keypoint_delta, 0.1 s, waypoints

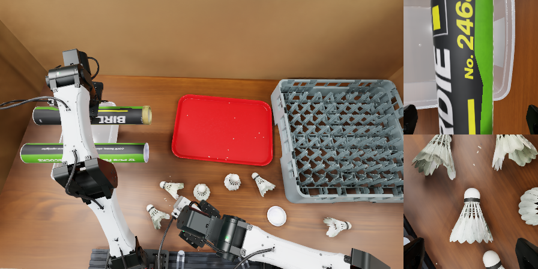R -19 767 50, -38 90 22, 55 3 83, 74. L -363 684 404, -27 94 21, 1 -21 98, 89. Camera 891, 1 91 41, 100 -1 0

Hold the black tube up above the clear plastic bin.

R502519495509503505503500498 L501499499499500495499498504
